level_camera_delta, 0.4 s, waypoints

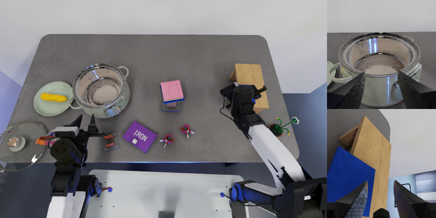R 353 671 389, 48 45 75, 61 -79 8, 33. L -290 654 260, -1 26 97, 100 0 1, 41. Camera 855, 0 91 41, 100 0 0

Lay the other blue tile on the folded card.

R440508481506508436499 L500500500500500500501
